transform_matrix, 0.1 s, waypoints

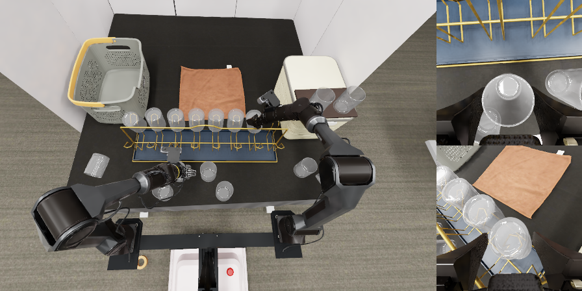R 426 -211 157, 38 47 -79, 59 -78 -19, 77. L 234 119 71, 33 -3 -94, -12 -99 0, 66. Camera 0 0 850, 40 -6 -92, -5 -100 4
right matrix: 0.710 0.593 0.379 0.426 0.401 -0.783 0.475 -0.211 0.578 -0.185 -0.794 0.157; gripper: 0.077
left matrix: 0.935 -0.115 0.335 0.234 -0.110 -0.993 -0.035 0.119 0.336 -0.004 -0.942 0.071; gripper: 0.066

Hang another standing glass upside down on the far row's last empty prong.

right matrix: 0.714 0.589 0.378 0.424 0.392 -0.785 0.480 -0.212 0.580 -0.195 -0.791 0.156
left matrix: 0.936 -0.111 0.335 0.234 -0.103 -0.994 -0.042 0.119 0.338 0.004 -0.941 0.070; gripper: 0.057
